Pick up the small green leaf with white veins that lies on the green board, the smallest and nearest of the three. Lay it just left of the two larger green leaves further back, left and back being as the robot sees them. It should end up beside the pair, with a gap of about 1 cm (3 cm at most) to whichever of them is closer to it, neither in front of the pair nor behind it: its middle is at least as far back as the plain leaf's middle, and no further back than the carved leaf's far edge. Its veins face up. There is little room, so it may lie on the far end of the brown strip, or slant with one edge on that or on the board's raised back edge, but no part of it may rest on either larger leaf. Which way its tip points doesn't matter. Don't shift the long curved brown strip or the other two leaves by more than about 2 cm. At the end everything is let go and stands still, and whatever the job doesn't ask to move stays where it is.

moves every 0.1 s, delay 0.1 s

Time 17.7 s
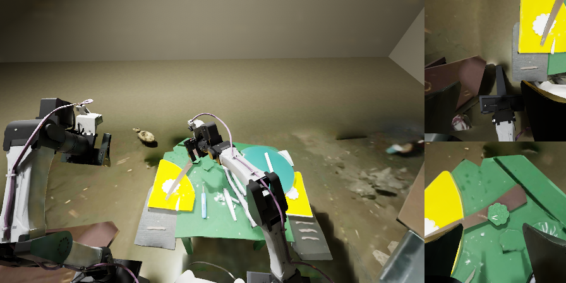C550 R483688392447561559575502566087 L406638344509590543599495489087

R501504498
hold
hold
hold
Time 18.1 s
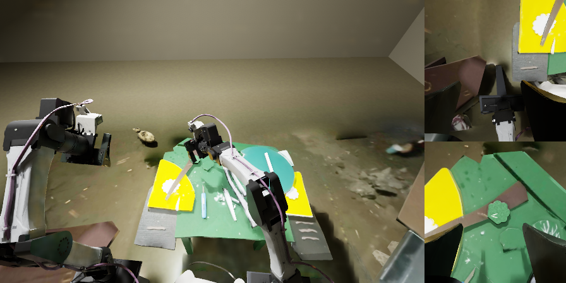C550 R483689392447562558575502566087 L406638344509590543599495489087

hold
hold
hold
hold
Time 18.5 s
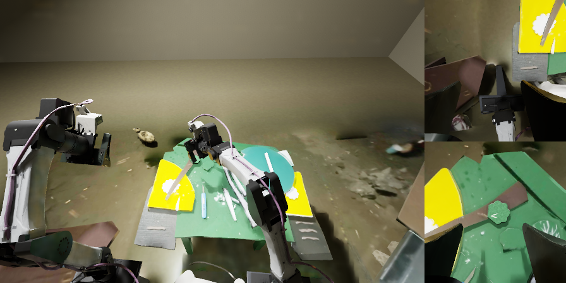C550 R483689392447562558575502566087 L406638344509590543599495489087

hold
hold
hold
hold
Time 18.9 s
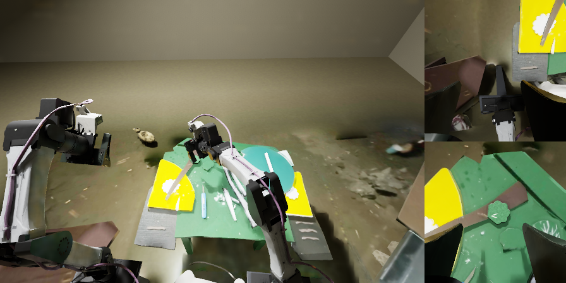C550 R483689392447562558575502566087 L406638344509590543599495489087

hold
hold
hold
hold
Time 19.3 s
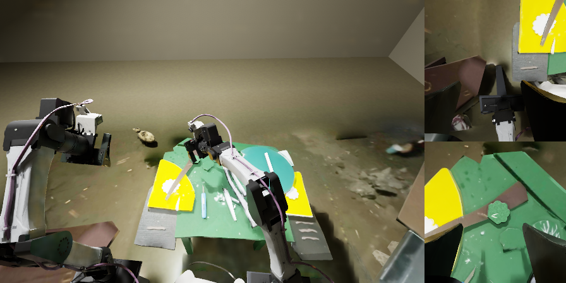C550 R483689392447562558575502566087 L406638344509590543599495489087

done
